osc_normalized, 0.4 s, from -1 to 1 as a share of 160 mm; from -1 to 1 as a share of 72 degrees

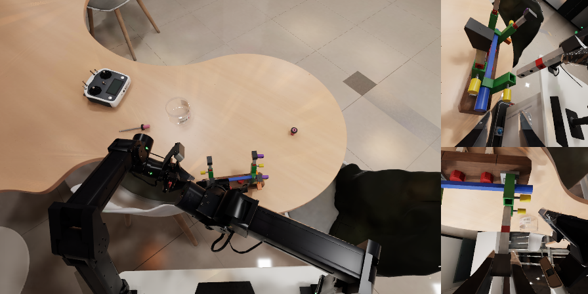R 294 26 215, 68 7 -73, -9 100 1, 16. L 326 96 140, -18 -88 -44, -84 -9 53, 30. Camera 48 6 877, 48 -1 -88, -3 -100 -1

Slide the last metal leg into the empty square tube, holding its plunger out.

[0.000, 0.000, 0.000, 0.000, 0.000, 0.000, 0.99, -0.014, -0.100, -0.054, 0.000, 0.000, 0.000, 0.30]
